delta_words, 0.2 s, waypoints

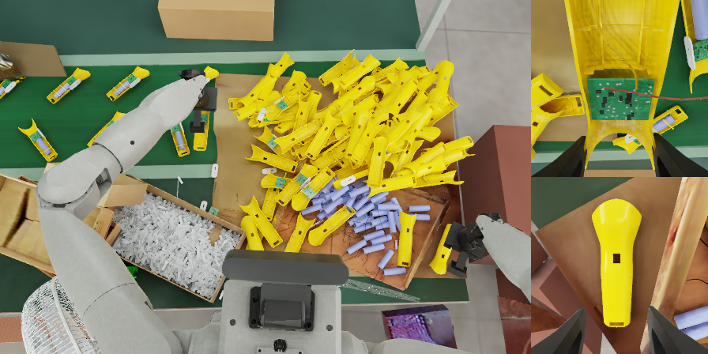R 553 1301 292, 0 100 0, -89 0 46, 45. L -189 1249 727, 1 97 24, -100 0 5, 47. Camera 1391, 0 93 36, 100 0 0

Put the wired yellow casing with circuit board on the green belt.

R right 0 open 1 L left 38 down 20 away 40 ccw 9 tipleft 1 close 11
